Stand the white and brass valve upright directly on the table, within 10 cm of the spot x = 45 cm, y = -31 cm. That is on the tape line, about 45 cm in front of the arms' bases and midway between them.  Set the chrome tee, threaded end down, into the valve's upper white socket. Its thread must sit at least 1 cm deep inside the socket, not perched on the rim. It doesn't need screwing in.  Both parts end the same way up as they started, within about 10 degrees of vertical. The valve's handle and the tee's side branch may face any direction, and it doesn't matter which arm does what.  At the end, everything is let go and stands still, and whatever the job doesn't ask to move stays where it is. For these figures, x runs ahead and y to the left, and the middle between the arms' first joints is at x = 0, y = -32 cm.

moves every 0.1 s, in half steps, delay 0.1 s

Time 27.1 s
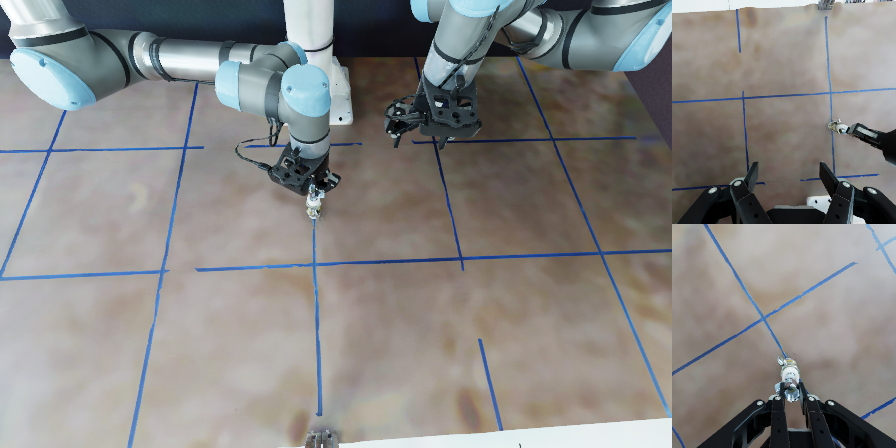C566 R490669350500600500412500548024 L545629353500600500400500503088

R497508501
R497506501
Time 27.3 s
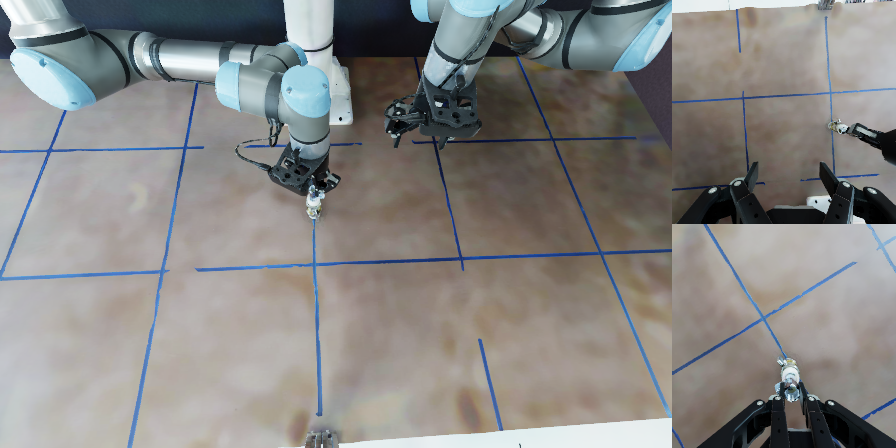C566 R490670350500600500412500548024 L545629353500600500400500503088

R498506499
R498504499
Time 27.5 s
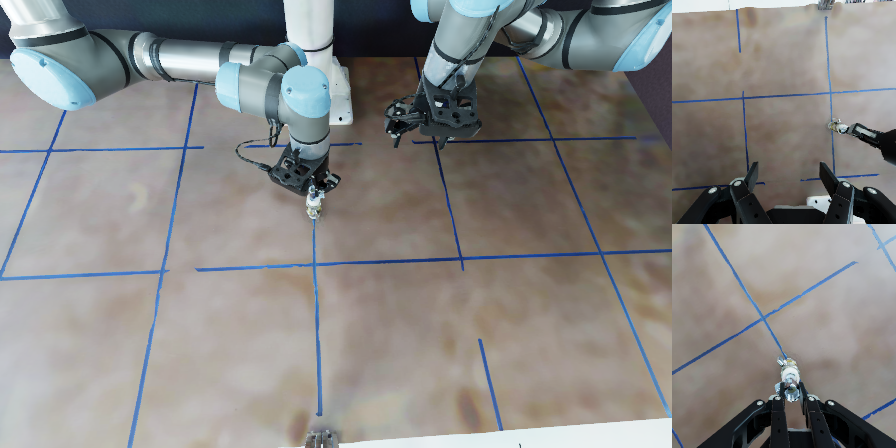C566 R490670350500600500412500548024 L545629353500600500400500503088

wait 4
R499502502500500500540
R497502501500500500540
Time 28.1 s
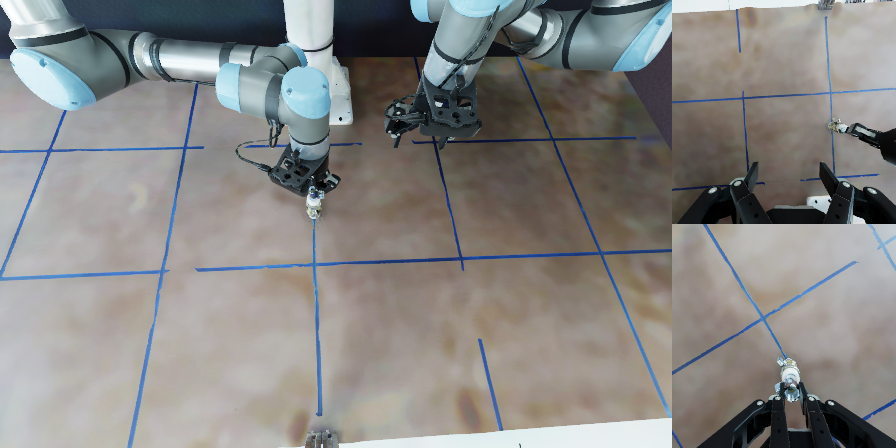C566 R490670350500600500412500548024 L545629353500600500400500503088

R497500501500500500540
R500500500500500500540
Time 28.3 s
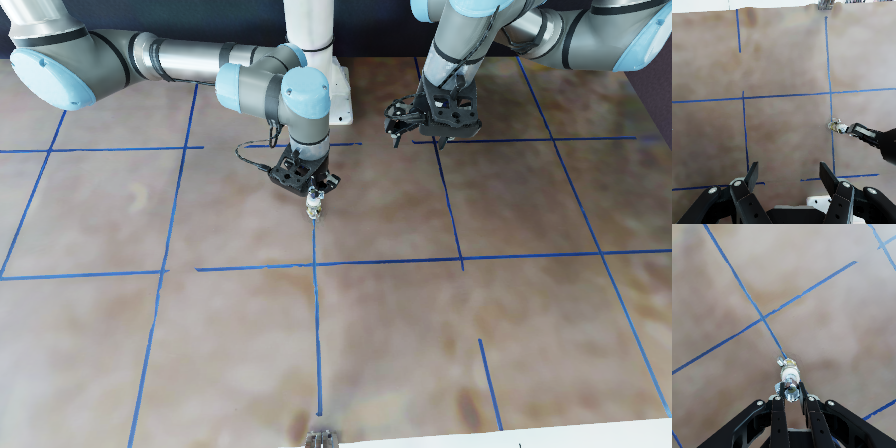C566 R490671350500600500412500548028 L545629353500600500400500503088

R500476500500500500540
R500454500500500500540
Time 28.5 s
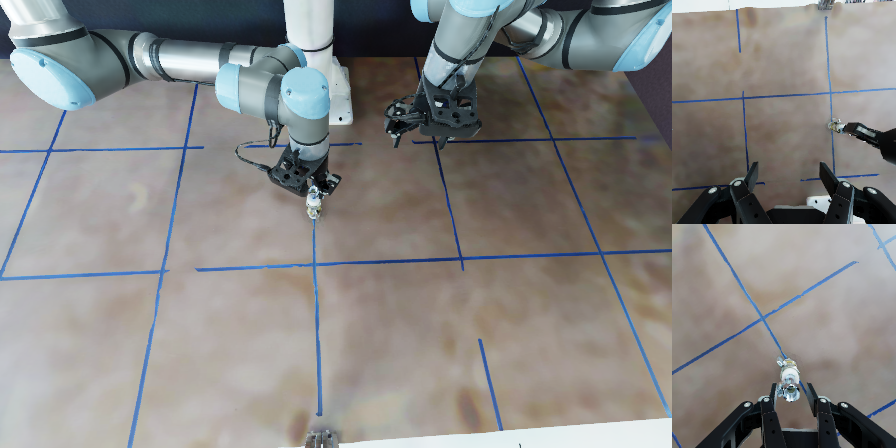C566 R490671350500600500412500548055 L545629353500600500400500503088

R488412500500500500525
R479372497500500500524
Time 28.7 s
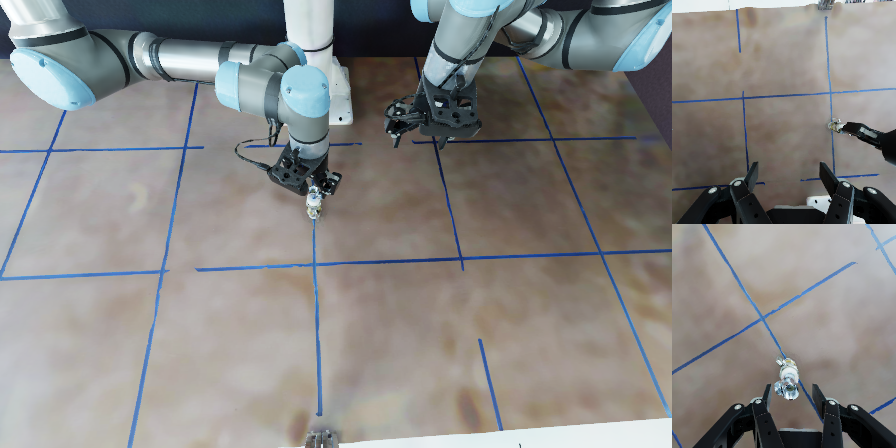C566 R489669350500600500412500548068 L545629353500600500400500503088

R445350497500500500515
R416340495
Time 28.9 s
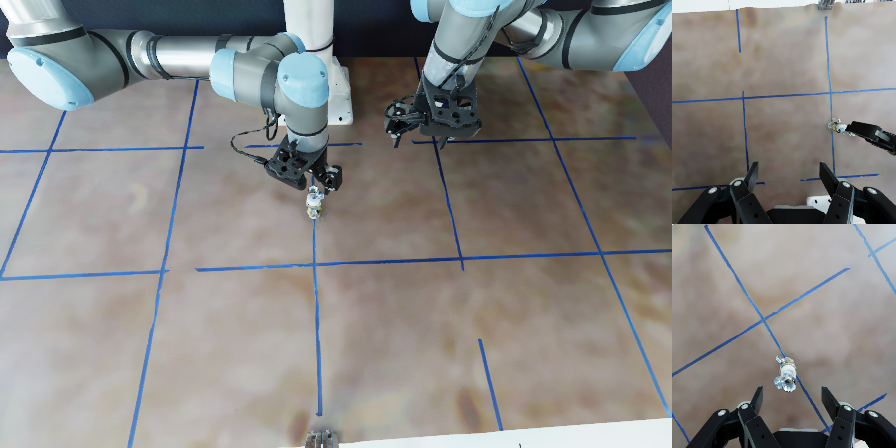C566 R488660350500600500412500548087 L545629353500600500400500503088

R425374495
R440416497
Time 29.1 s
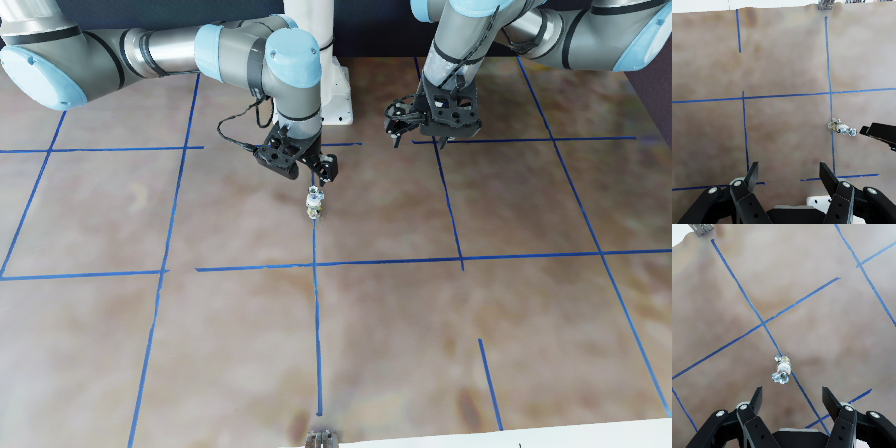C566 R485653350500600500412500548087 L545629353500600500400500503088

R464452499
R479476500
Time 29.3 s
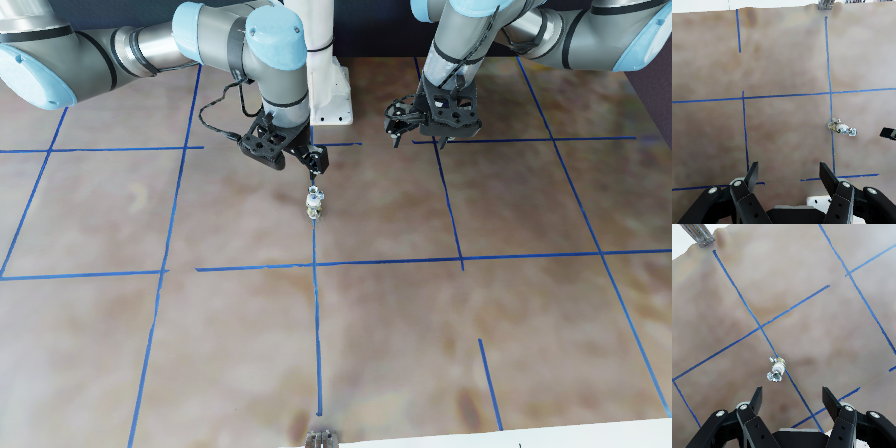C566 R480647350500600500412500548087 L545629353500600500400500503088

R489488499
R494492499
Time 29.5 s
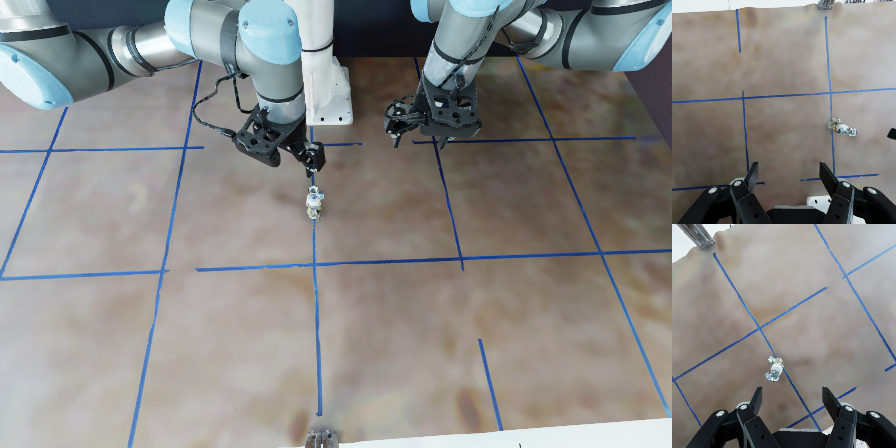C566 R479645350500600500412500548087 L545629353500600500400500503088

R496496500
R498496499
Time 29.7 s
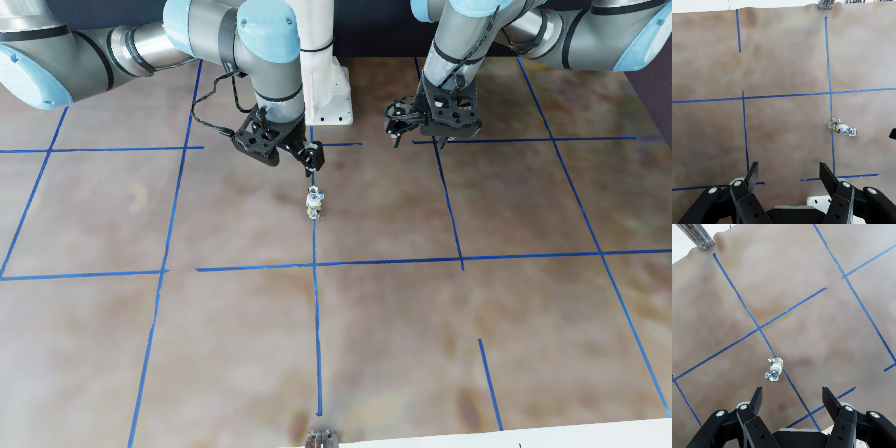C566 R479645350500600500412500548087 L545629353500600500400500503088

hold
hold
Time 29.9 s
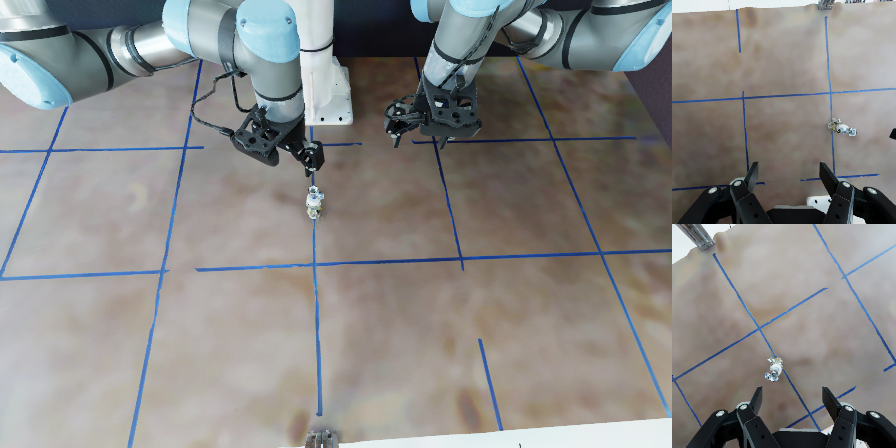C566 R479645350500600500412500548087 L545629353500600500400500503088

hold
hold
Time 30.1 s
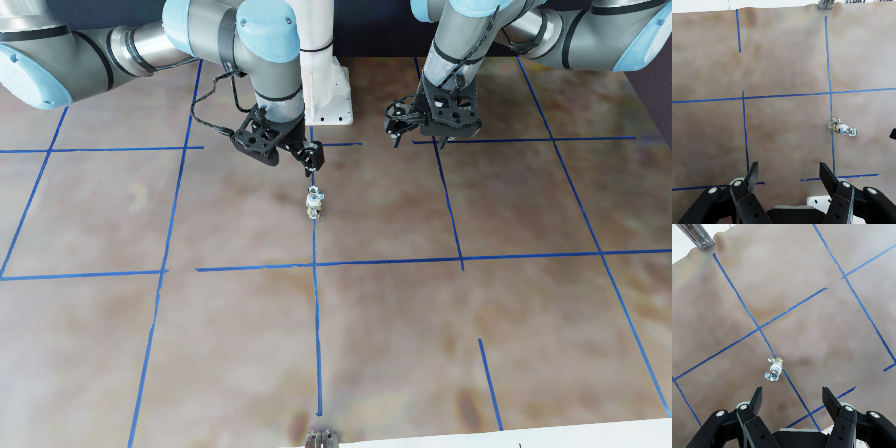C566 R479645350500600500412500548087 L545629353500600500400500503088

hold
hold
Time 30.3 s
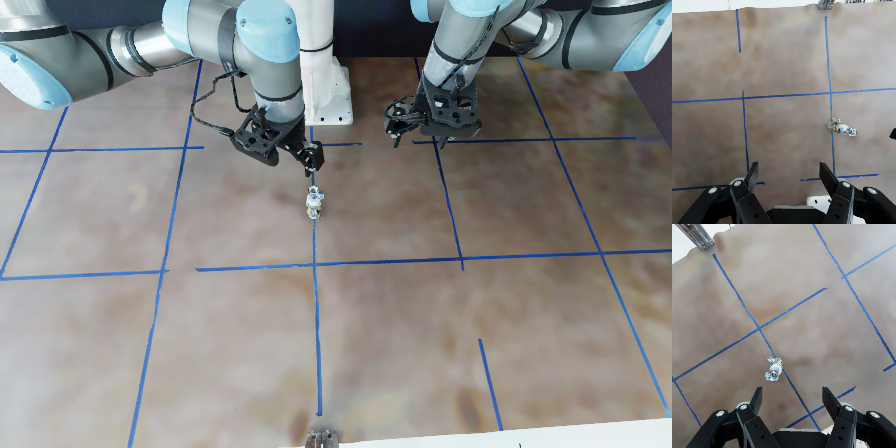C566 R479645350500600500412500548087 L545629353500600500400500503088

hold
hold
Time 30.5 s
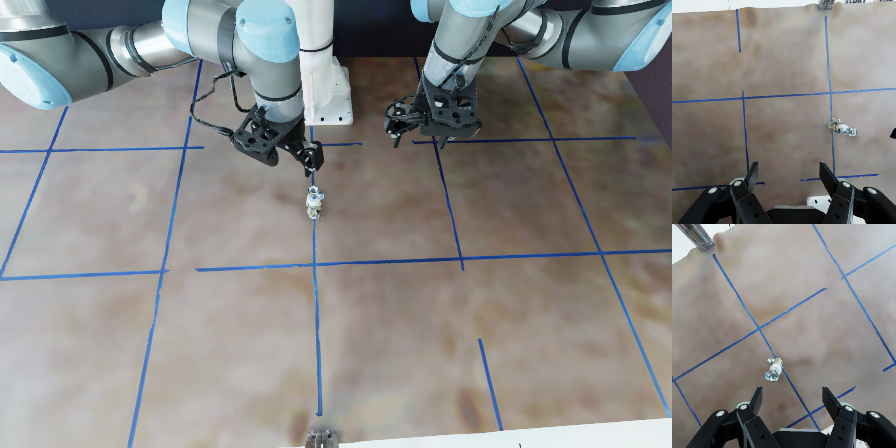C566 R479645350500600500413500548087 L545629353500600500400500503088

hold
hold
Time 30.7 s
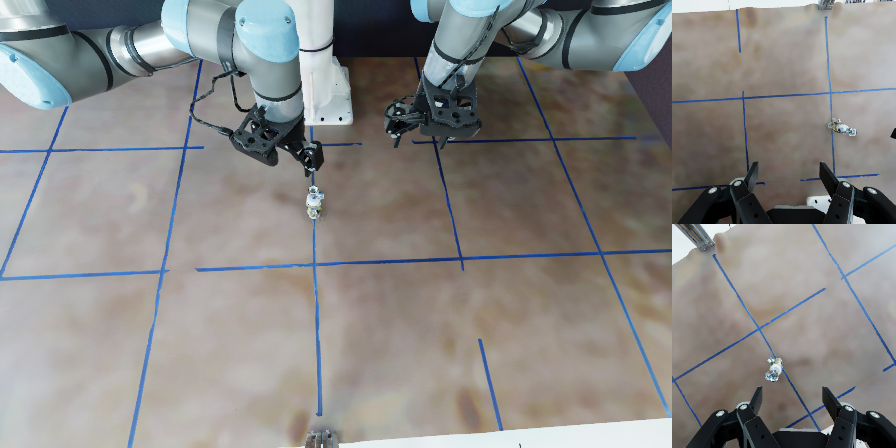C566 R479644350500600500413500548087 L545629353500600500400500503088

done
